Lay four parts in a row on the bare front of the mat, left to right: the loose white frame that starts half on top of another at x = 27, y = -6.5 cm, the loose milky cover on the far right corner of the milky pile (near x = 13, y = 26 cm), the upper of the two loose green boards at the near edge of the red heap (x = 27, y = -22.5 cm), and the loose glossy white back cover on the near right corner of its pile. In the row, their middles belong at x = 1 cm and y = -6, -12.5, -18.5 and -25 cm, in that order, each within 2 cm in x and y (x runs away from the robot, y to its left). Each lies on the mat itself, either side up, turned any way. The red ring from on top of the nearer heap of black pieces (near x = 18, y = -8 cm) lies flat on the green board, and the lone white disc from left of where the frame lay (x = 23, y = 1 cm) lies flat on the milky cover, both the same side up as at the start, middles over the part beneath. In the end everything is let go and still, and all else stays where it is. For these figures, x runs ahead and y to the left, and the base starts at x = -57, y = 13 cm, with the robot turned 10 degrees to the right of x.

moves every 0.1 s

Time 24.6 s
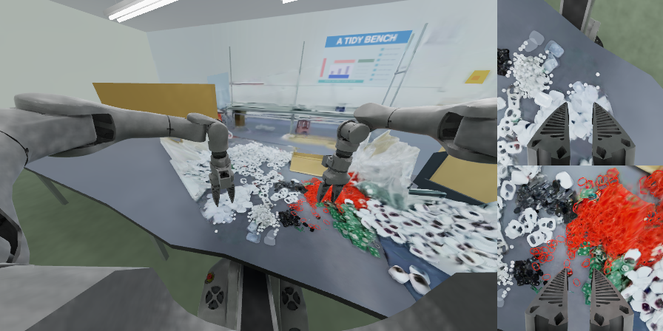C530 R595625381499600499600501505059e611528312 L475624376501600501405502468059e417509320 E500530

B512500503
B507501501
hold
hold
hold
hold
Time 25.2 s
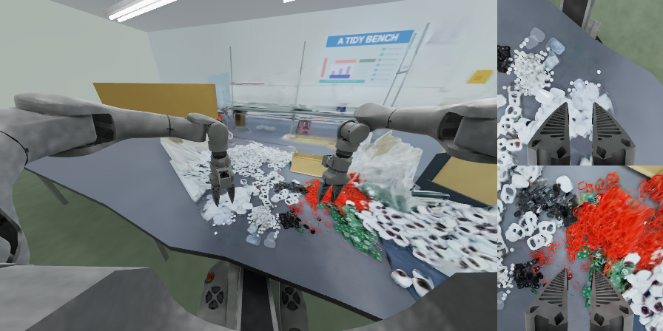C530 R598621379499600499600501504059e613525311 L478621375501600501405502469059e420506320 E500530

R501504503500500500483 L501503502500500500484
R502507507500501500483 L502507503500499500484
R504513512500502500493 L503515505500499501494
R505518516500503500500 L503522507500498501500e520496509
R503521512500503500500 L503523505e520494508
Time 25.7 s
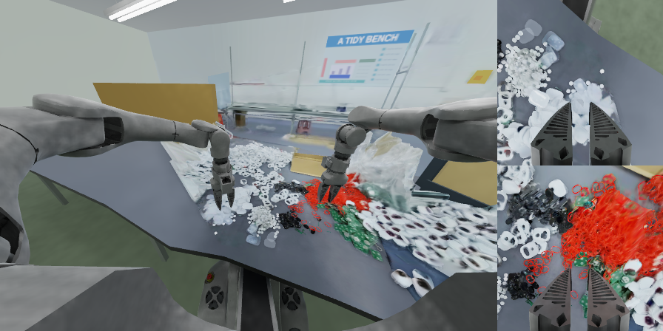C530 R600626385499600500600501501041e608527315 L478628376501600500406501467043e424507323 E500530

R501522509500503500500 L505512510501498500500
R501521505 L503513505
R499519503 L501516500
R499516501e496500502 L500514500e511495503
R498513500e498496501 L499512500e513492503
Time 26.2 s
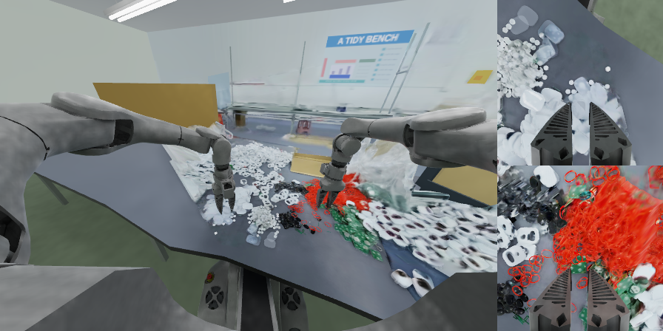C530 R602636385500600499600500499041e604531317 L478635377500600500406500465043e429507324 E500530

R496503505 L503501505
R497502504 L502501503
R497503501 L501502501
R500504500 L501502500
R501504499 L500502500e508492501
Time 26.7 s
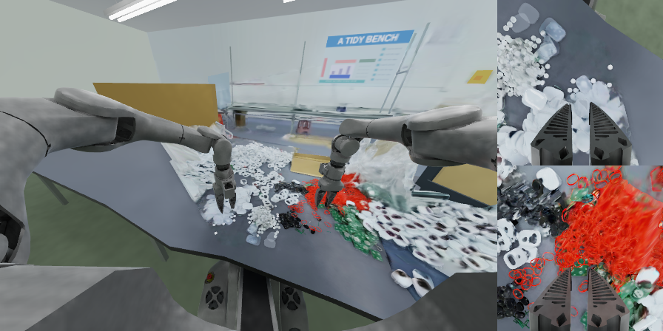C530 R601637387499600500600501499041e604530317 L479636378501600501406501466043e431505325 E500530

R501504499e498493502 L500502500e509491501
R501504499e498492502 L501497504
R500500500 L500500500 B500500500
R500500500 L500500500
R503502496
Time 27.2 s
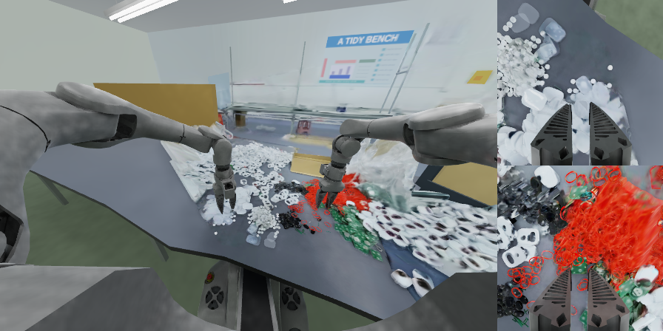C530 R601637386499600500600501499041e605529317 L479636378501600501406501466043e432503325 E500530

hold
hold
hold
hold
hold
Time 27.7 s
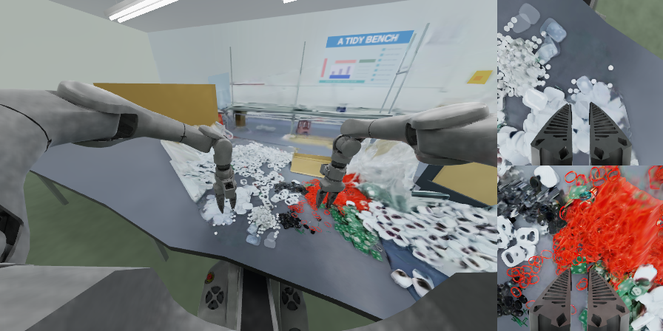C530 R602637386499600500600501499041e605529316 L480636378501600501406501466043e433503325 E500530

hold
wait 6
R499501502499501500500 L498500499
R499501503 L497500499
R500504502 L498501499
R501505500 L499502499
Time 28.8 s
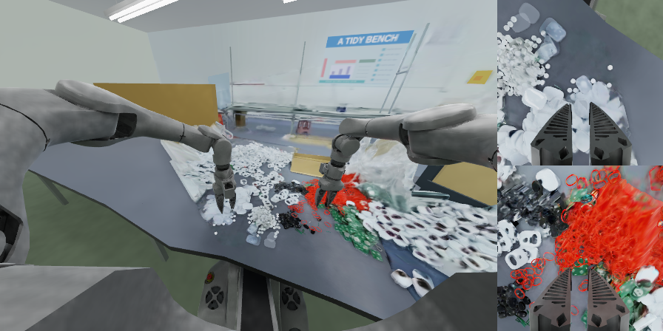C530 R601636387498600499600502498041e603529318 L479635378501600501406501465043e433503325 E500530

R502505499 L499502499
R503505499e498494502 L499502499e504495500
R503504499e499494502 L499502499e504495500
R500500500 L500500500
R500500500500500500500 L500500500
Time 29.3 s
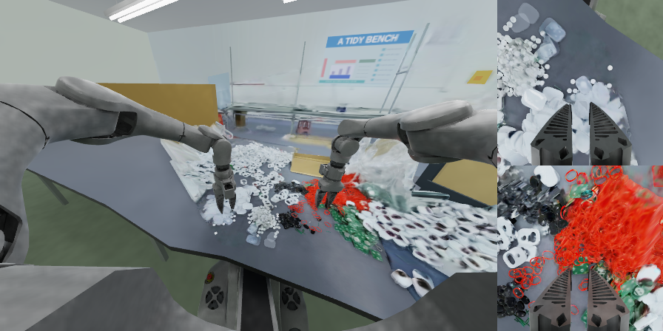C530 R600637386498600499600501498041e603528318 L479636378501600501406501465043e433502325 E500530

R503497498
R504498498
R504500499
R502501499
R502501499
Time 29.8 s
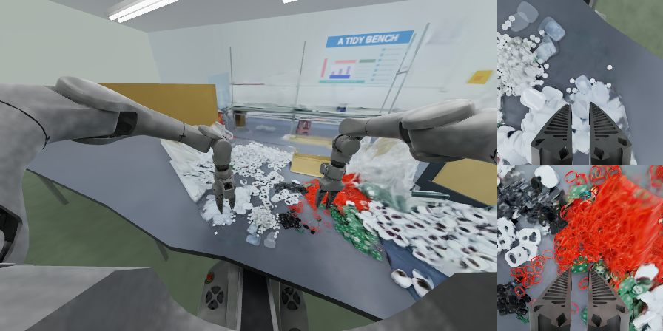C530 R601636386498600498600502497041e603527318 L479636378500600501406501465043e433502325 E500530

R502501500
R502501500
R502502499
R502502499
R502501500
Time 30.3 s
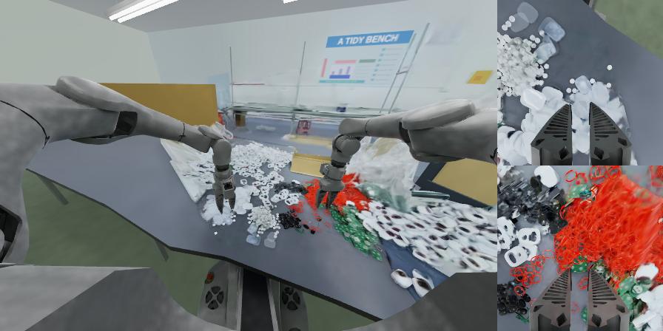C530 R601636386498600498600502497041e603527318 L479636378501600501406501465043e434502325 E500530

hold
hold
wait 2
R500501503501497499500
R499500505501493499500
R498499505501495500500
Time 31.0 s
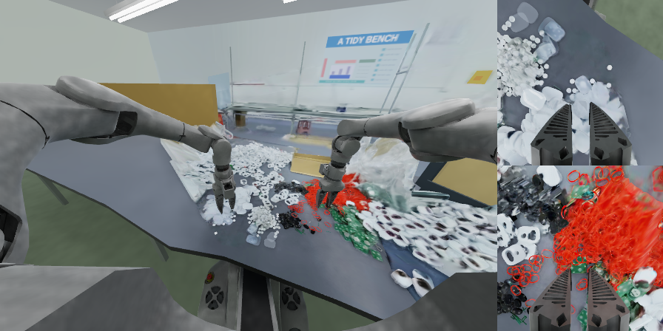C530 R602636386500600499600501502041e603527318 L479636378501600501406501465043e434502325 E500530

R497499503
R499500502
R499501502e499492502
R499501502e499491502
R498499504
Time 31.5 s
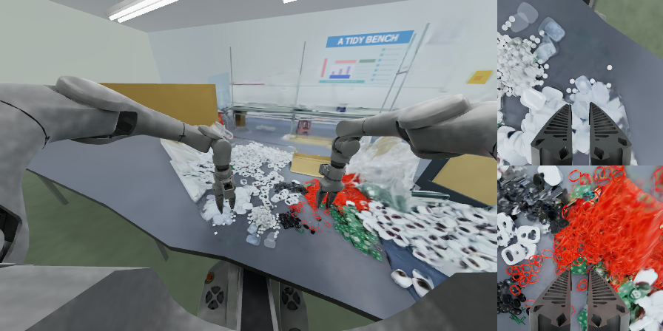C530 R602637386500600499600501503041e603525318 L479636378501600501406501465043e434502325 E500530

R498500503
R498500502
R498500502
R498500502
R498500501
R498500501
hold
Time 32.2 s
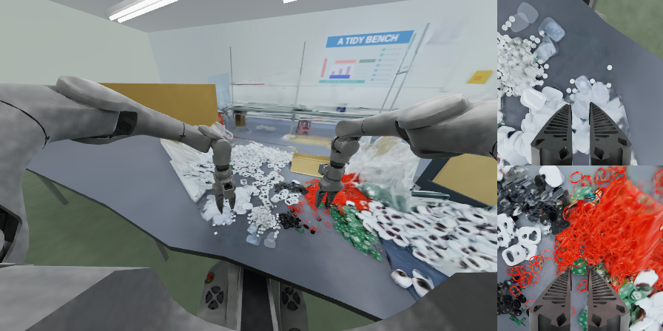C530 R601637387499600499600501503041e603525318 L479636378501600501406501465043e434502325 E500530

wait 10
R500499500500502500500
R500498500500503500500
R500498501
R498497501
R497498502
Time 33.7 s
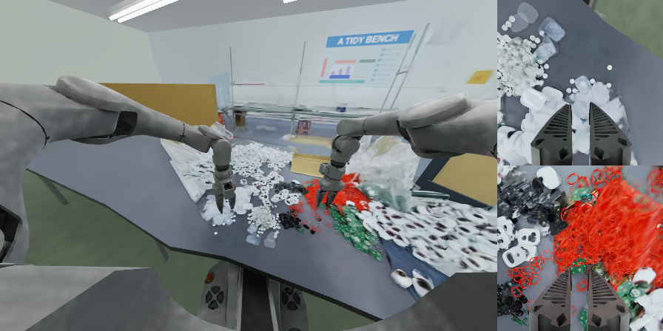C530 R602636387500600500600500501041e603524318 L479636378501600501406501465043e434502325 E500530

R496500502
R497501501e495495504
R498501500e496495503
R496497505
R498499503
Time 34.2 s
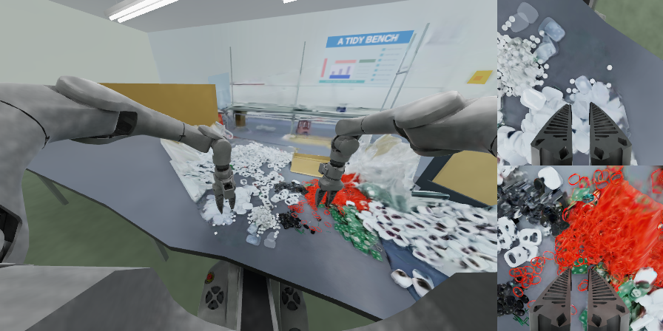C530 R601636387499600499600501501041e602523319 L479636378501600501406501465043e434502325 E500530

hold
hold
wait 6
R499502500499499500500
R499502500
R501503498
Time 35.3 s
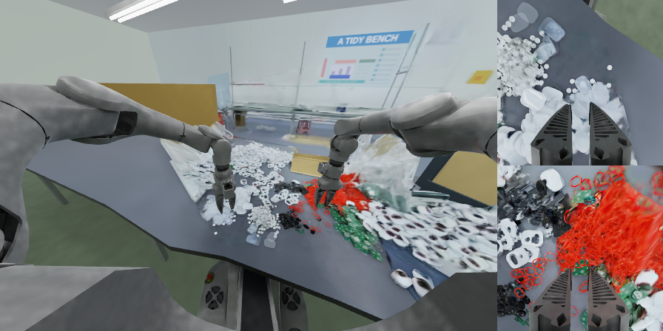C530 R600636388499600499600501501041e601523319 L479636378501600501406501465043e434502325 E500530

R501503498
R500503500
R499503501e499495501
R499502501e498494502
R500500500
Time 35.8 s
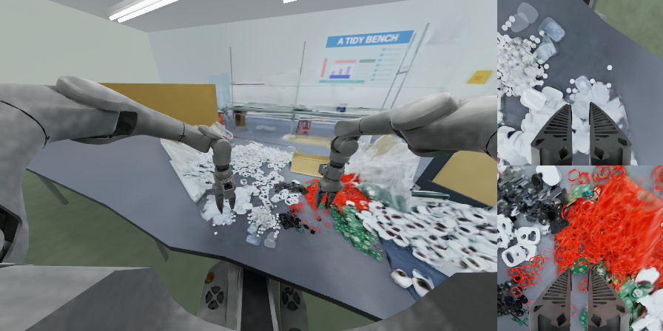C530 R601637386500600498600500501041e602523319 L479636378501600501406501465043e434502325 E500530

R500500500500500500500
hold
R500494502
R498495501
R498496502
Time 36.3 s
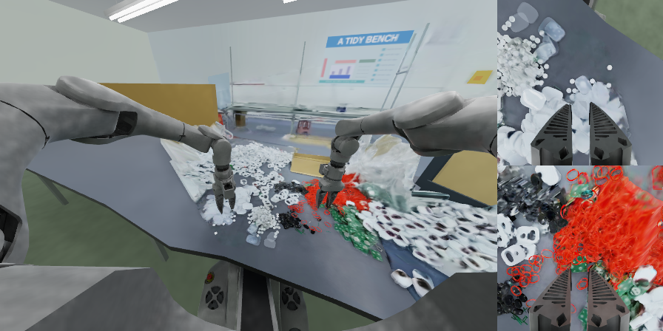C530 R602636386500600498600500501041e602523319 L479636378501600501406501465043e434502325 E500530

R498498502
R498498502
R497498503501499501500
R496498504502498501500
R499499504
R501501502
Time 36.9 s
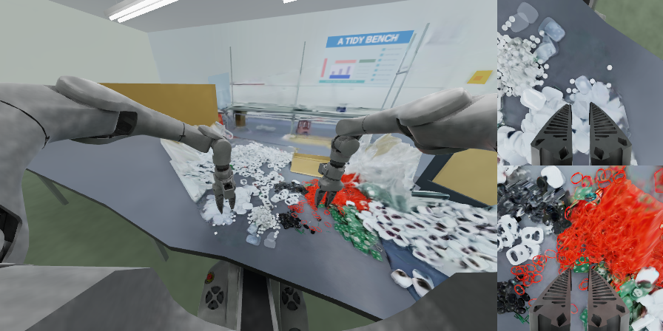C530 R600636386499600499600501502041e603521318 L479636378501600501406501465043e434502325 E500530

R501502502
R501502502
R501502501e497496503
R500502500e497496502
R497499503
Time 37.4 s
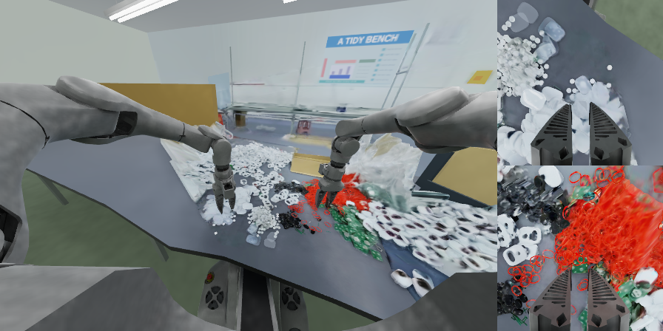C530 R600636387499600500600501502041e603521318 L479636378501600501406501465043e434502325 E500530

R497500502
R501501499
R501501499
hold
hold
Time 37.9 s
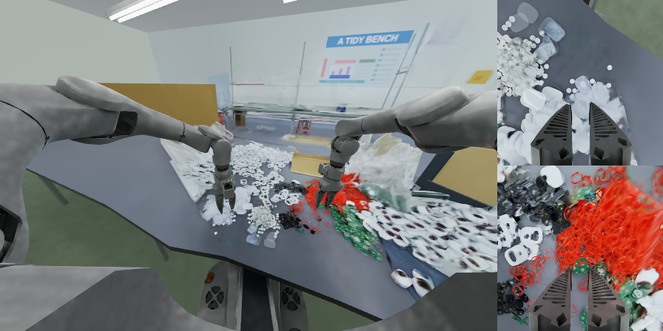C530 R600636386499600500600501502041e603521318 L479636378501600501406501465043e434502325 E500530

hold
hold
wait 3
R502501500
R503501499499499500500
R504501499
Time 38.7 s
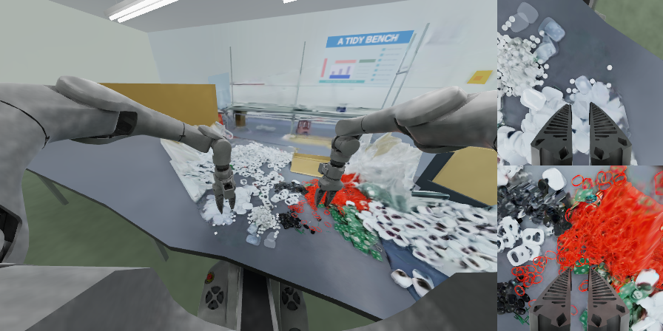C530 R600636387498600500600502503041e603520318 L479636378501600501406501465043e434502325 E500530

R504503498
R504503497
R503504497
R504504497
R504504497e498495502
